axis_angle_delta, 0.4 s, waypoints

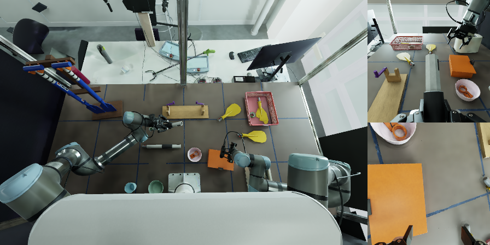R 286 -355 160, 30 -8 -95, 92 -24 31, 83. L 470 101 257, -2 -82 -57, -100 2 0, 37. Camera 152 -4 1276, 32 0 -95, -2 -100 -1

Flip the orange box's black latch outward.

right position: -7.9 4.3 -1.9; rotation: -0.15 -0.91 0.39 14.7; gripper: 8.6
left position: 0.0 0.0 0.0; gripper: 0.0
